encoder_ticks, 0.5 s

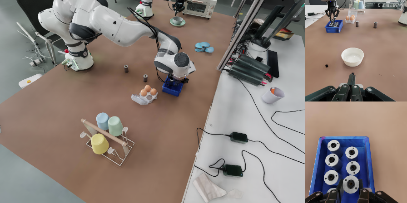R joints -26 60 41 -77 -6 126 -92, 726 -384 73, -4 50 -86, 100 8 0, 30. L joints -95 41 95 -149 -99 84 143, 421 308 202, 8 -86 -50, -100 -9 0, 0. Camera 832 -1083 769, -21 54 -82, 89 45 6
1749,2731,2513,1174,1984,3482,1001,30,966,2514,3125,351,925,3001,3676,0

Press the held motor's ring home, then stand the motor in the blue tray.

1759,2754,2501,1184,1979,3500,993,0,966,2514,3125,351,925,3001,3676,0
